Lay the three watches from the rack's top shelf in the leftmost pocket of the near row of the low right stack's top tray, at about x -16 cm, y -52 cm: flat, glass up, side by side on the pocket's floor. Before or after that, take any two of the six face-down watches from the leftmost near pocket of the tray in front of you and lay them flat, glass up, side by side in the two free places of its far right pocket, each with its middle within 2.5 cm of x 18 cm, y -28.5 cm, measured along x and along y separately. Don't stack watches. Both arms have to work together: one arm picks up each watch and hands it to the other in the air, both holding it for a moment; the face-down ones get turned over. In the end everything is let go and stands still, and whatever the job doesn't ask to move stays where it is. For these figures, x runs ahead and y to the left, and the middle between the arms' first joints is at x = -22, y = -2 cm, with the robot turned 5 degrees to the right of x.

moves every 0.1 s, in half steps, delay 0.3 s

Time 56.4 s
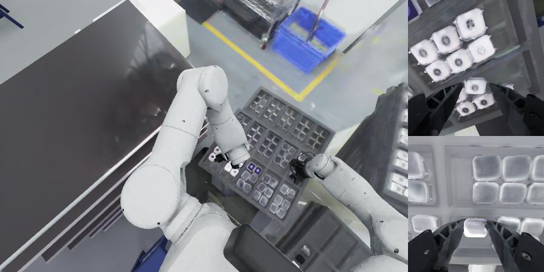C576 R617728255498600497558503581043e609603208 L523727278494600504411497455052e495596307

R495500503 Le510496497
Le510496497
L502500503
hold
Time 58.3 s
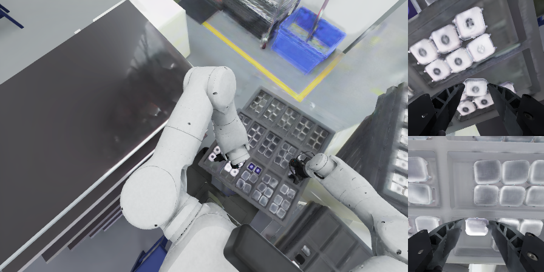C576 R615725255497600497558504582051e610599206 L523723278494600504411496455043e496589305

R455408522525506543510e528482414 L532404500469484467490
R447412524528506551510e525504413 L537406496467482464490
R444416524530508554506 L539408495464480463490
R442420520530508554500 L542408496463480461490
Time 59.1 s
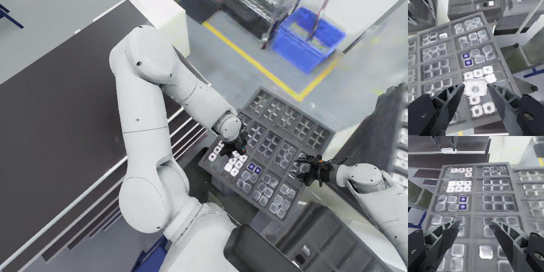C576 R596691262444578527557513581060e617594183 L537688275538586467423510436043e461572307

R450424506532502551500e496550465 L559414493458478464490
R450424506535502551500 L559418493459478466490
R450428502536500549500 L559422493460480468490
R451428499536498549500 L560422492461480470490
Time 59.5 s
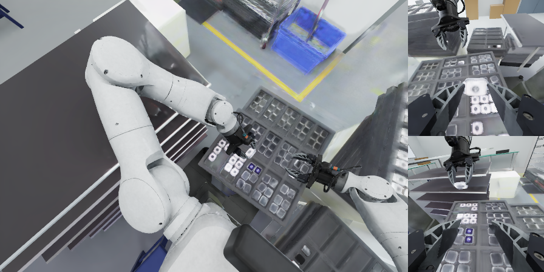C576 R583671266419538545553514583060e617602175 L549667273567557452439505421043e445578305

R460442498528498539500 L549438492467484475490
R465458500521496532500 L537452492474488480490
R479476501512498516500e493528500 L520476495487494489490
R491498501e495516496 L505494497
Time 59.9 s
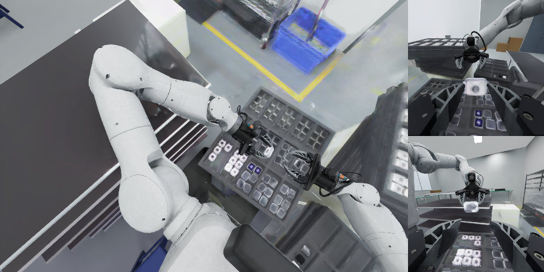C576 R575657266413501550550510586060e616609173 L559653272582530451450496414043e444583306

hold
hold
hold
hold
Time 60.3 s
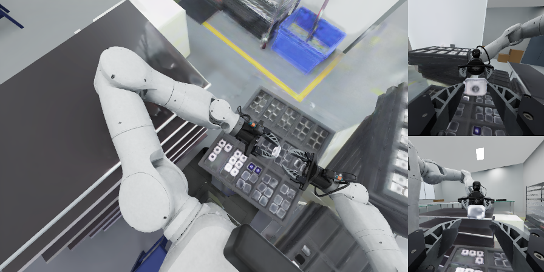C576 R571653266413488548548509587060e615613173 L563649271585521452453492412043e445585306

R491498505
R481496511
R467492519
R457490525
R459490522
R469492514
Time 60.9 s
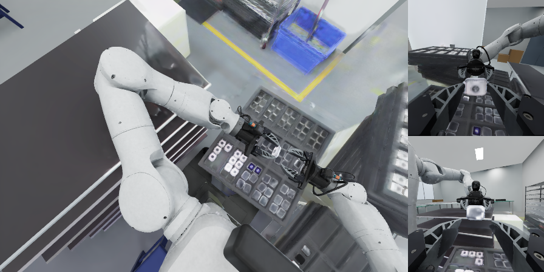C576 R569653269414488549549509587060e615613174 L563648271585521452453491412043e445585306

R482496508
R489498504e498508504
R495498503501498502460
R498498501501498502460
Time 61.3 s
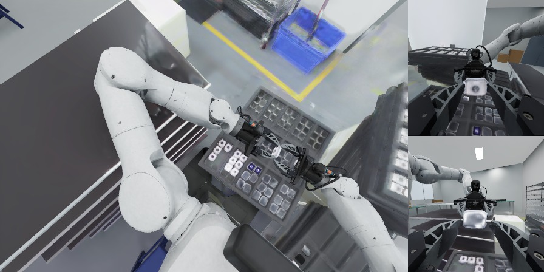C576 R563652272414488549548509587060e615613175 L563648271585521452453491412043e445585306

R498500501500500500460
R498500501500500500460
R498500501500500500460
R500500500500500500460
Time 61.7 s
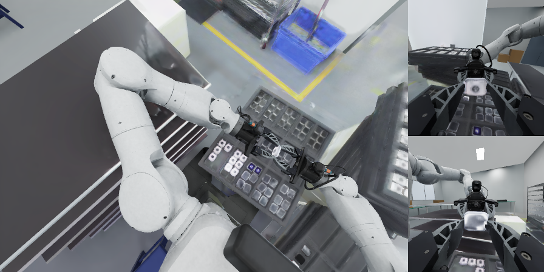C576 R562651272413488548547509588043e615614176 L563649271585521452453492412043e445585306

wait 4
L500500500500500500517
L500500500500500500517
R503502498 L493498504500500500515
R507502496 L486496511
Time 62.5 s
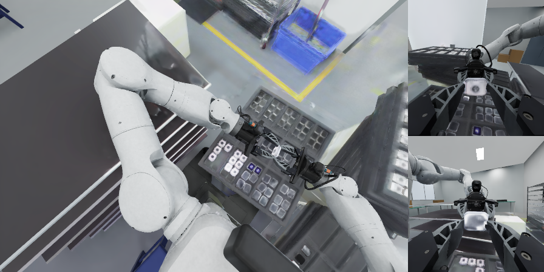C576 R562651272413488548547509588043e615614176 L563649271585521452453492412043e445586306

R527510486497500495490 L473486518
R545518478495500491490 L464474521
R567540472486502476490 L473458518
R574558472476504463490 L487448513
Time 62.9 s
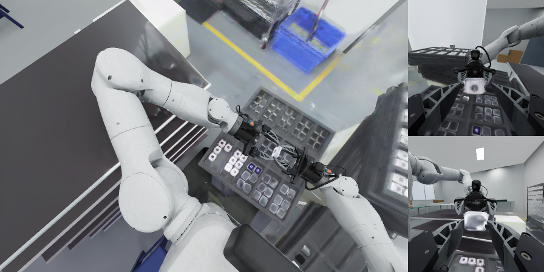C576 R563652271413488548547509588043e615614175 L561647272585520452452491413058e442586305

R581564475474506455490 L495456508
R579568476470504450490e504474475 L499470505
R577572477469504448490e502480480 L499488503
R577568480473504451490 L501496502
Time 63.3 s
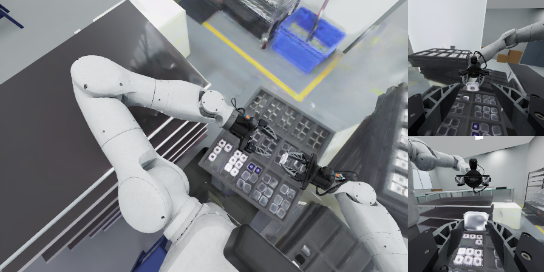C576 R575662266413512549550511586043e616610171 L556639275585521452452491412058e433586301

R573570478471502452490
R575572477469500451490
R573572478469498451490
R572572481470498450490
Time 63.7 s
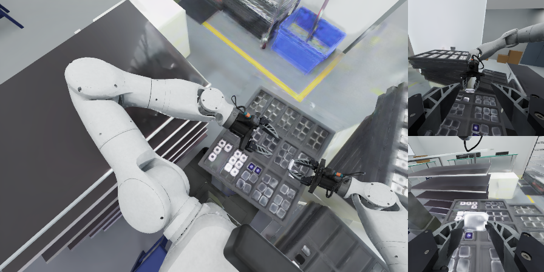C576 R593681260429557541556510582043e617604169 L556637275585520452452492412058e431586299

R573572478470498450490e500504528
R573574478470496450490e500512535
R567576479471496452490
R567578476469494451490
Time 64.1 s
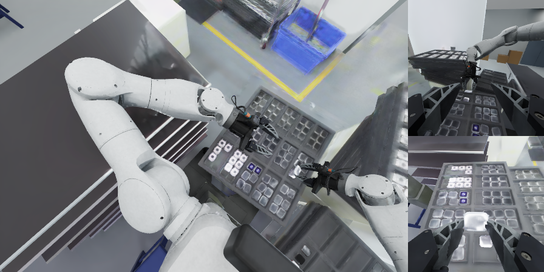C576 R606695255452584526559508581043e617602173 L556637275585520452453491412058e431586299

R557566478473494458490
R549554485480496466490
R528534488486498480490
R511520491493498492490
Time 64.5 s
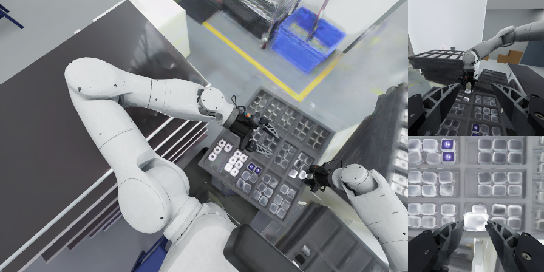C576 R622711250485599505559504581043e617604182 L556637275585520452453491412058e431586299

R505506497e498510501
R502504496
hold
R502502496
